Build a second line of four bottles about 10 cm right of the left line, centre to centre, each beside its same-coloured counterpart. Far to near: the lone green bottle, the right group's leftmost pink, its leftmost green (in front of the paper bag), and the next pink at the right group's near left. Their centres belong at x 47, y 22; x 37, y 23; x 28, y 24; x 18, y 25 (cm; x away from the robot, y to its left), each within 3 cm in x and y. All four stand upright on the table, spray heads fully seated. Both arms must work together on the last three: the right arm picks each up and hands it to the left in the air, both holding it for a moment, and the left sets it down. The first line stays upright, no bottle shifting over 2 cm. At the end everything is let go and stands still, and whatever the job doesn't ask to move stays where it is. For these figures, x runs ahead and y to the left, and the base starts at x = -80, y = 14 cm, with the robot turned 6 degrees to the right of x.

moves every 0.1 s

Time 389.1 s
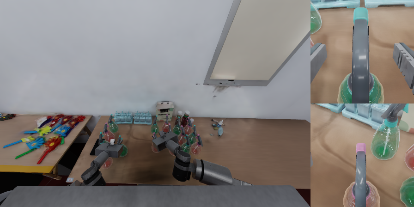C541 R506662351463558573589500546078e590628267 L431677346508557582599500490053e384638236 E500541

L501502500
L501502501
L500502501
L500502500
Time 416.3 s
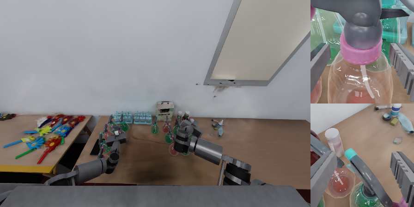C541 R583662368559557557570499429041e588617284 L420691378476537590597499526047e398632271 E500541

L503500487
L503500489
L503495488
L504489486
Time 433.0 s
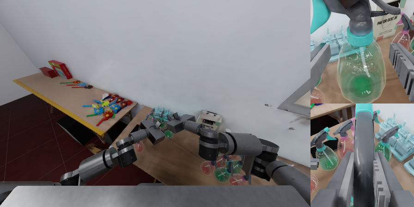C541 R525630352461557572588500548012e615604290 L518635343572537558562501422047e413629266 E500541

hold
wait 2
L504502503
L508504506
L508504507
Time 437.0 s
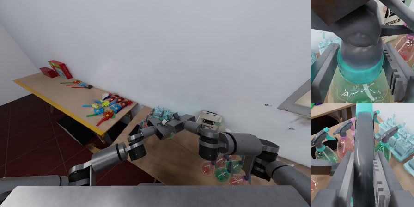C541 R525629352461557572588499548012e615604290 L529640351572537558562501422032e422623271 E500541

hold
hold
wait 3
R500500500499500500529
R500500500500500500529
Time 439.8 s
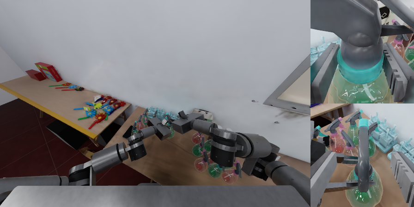C541 R533617349461557572588500548041e618604296 L532640357572537558562501422032e425623277 E500541

B502482478
B502482478
B502482479
B502482479
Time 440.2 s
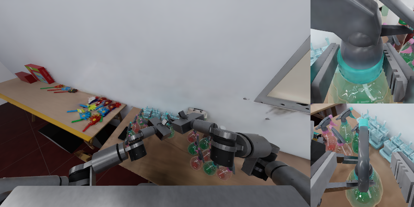C542 R532619347461557572588500547041e617606293 L531642354573537558562501422032e424625275 E500541

B502483479
B502483478
B502483478
B502482478
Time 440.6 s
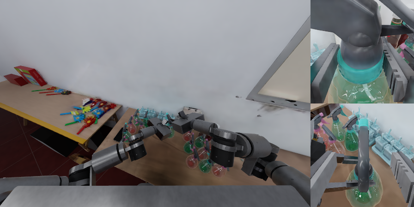C541 R532618346461557572588500547041e617605292 L531641354573537558562501422032e424624274 E500541

B502482478
B502482479
B502482479
B502482479
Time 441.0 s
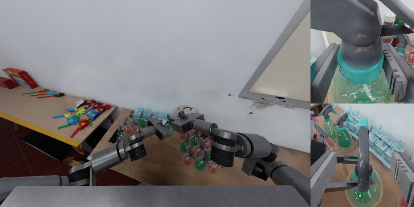C541 R532614351461557572588500547041e617602297 L531637358573537558562501422032e424621279 E500541

B502482479
B502483478
B502483478
B503483478
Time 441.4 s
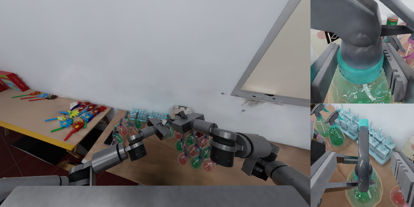C541 R530616349460557572587500548041e616603296 L529639356572537559563501422032e424622276 E500541

B503483478
B502487484
B502491490
B502495495
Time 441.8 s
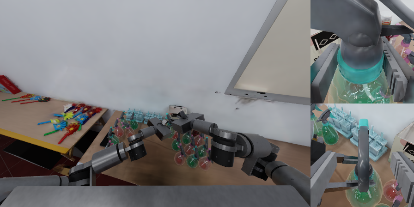C541 R525619350461557572588500547041e610606297 L524641358573537558562501422032e417625279 E500541

hold
hold
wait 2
R503504501500501500500e501503497
R508515501500504500500e504510491
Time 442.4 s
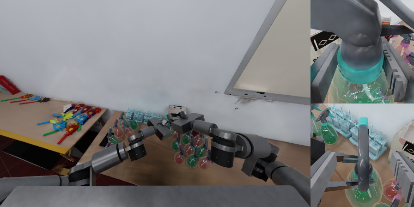C541 R525620350462557572589500546041e611608295 L524641358573537558562501422032e417625278 E500541

R515530499499508500500e506519483
R522542495499510500500e510526475
R526550488500510500500e513531466
R528555479500510499500e514532460
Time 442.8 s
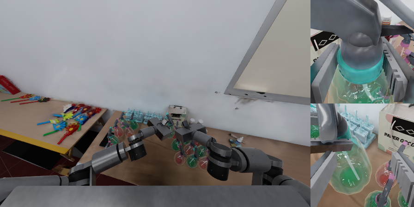C541 R535638347472558577594501533041e615618284 L524641358573537558562501422032e417625279 E500541

R526555470500510499500e513530456
R523552463500508499500e512526453
R520545458500505498500e513522453
R514535457501503499500e512516457
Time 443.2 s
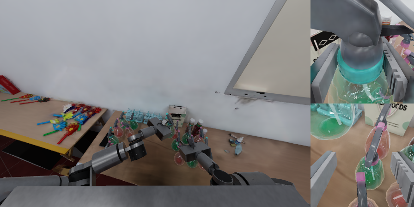C541 R544659331482558580597500523041e620629266 L524641358573537558562501422032e417625279 E500541

R510530458e510511461
R506521467e508507470
R503511480e504504483
R501504492e502501494
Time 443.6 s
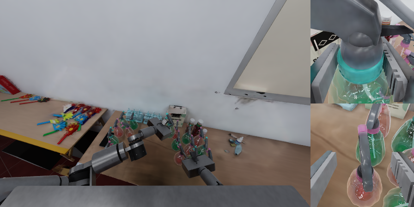C541 R546666319482558579597500522041e623632254 L524641358573537558562501422032e417625279 E500541

hold
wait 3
L497502501499499500490e499501499
L490510503497496501490e498502497
L481521506495492503490e497505495
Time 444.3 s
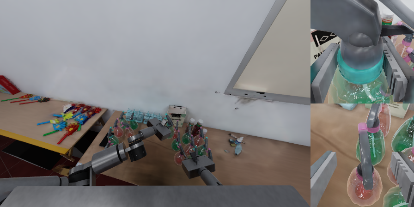C541 R546667318482558579597500522041e623632254 L522644359570539560565499424032e417626278 E500541

L471529509494489505490e495506493
L461535511494485506490e494508490
L453538511494481506490e493510488
L444539510494479506490e492510486
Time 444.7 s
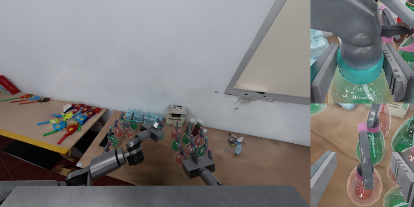C541 R546667318482558579597500522041e623632254 L503659363550551570582498443032e414629273 E500541

L436538509495476505490e490511484
L431535506497474505490e490511484
L429529503499474505490e490510483
L428522499501474504490e490510482
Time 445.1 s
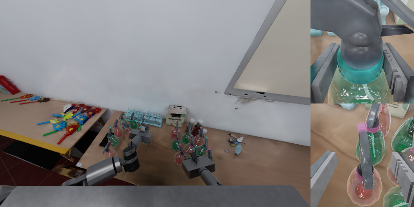C541 R546667318482558579597500522041e623632254 L474673366517556581598501479032e410634266 E500541

L429515496504474503490e490509482
L435508493507476502490e491508483
L440502490508478501490e491507483
L447497489509481501490e492506485
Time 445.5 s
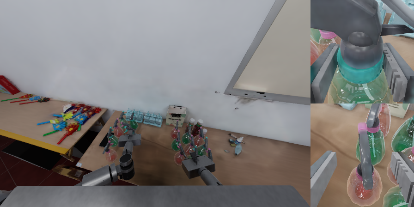C541 R546667318482558579597500522041e623632254 L446675363486547587599502515032e406637259 E500541

L456495489509484501490e493505487
L466494489508488500490e494504489
L476494492506492500490e495503492
L486497495504495500490e498501495
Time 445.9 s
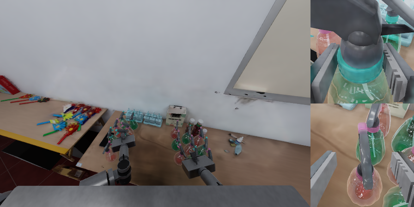C541 R546667318482558579597500522041e623632254 L433673359471538588595499531032e404639255 E500541

L495499498e500500498
hold
hold
hold
hold
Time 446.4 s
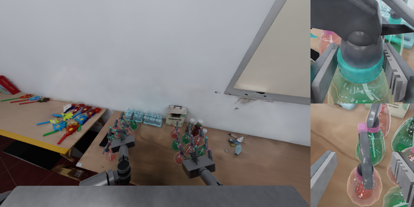C541 R546667318482558579597500522041e623632254 L433673359470537588595499532032e404639255 E500541

R499504503500499500511 L497505502
R499508506500499500511 L495510503
R499509507500498500500 L495511504
R498509508 L495512504
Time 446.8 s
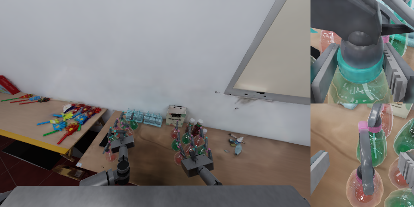C541 R546670321480558579597500524052e624631255 L431677360470537588594499533032e403638256 E500541

R499510508500498500500 L495512504
R499509507 L495511504
R499509507500498500500 L495510504
R498507506 L496508504
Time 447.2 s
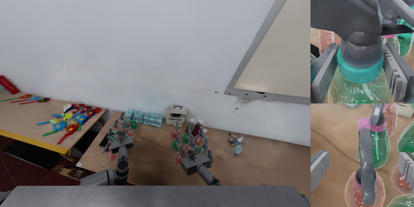C541 R545674324478558579596500527052e625630257 L429682361470537588594499533032e402638258 E500541

R499506505500499500500 L497508503
R499506505500498500500 L498508502
R499506505 L498507502
R499505505e500500498 L498507502
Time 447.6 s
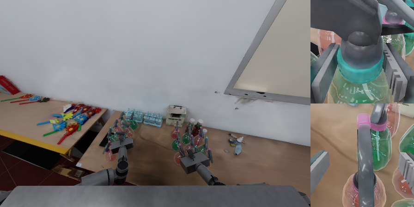C541 R545676326477558578596500529052e625629258 L427686362470537588594499533032e402638259 E500541

R499504504500499500500 L498506502
R499504503 L498505502
R499504503500499500500 L498505501
R499504503 L499505501
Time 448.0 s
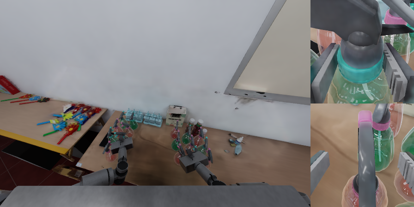C541 R544678327476558578595500530052e625629258 L426689363470537588594499533032e402637260 E500541

R499503503 L499504502
R499503502500499500500 L499503502
R499502502 L499503501
R500502502 L499503501
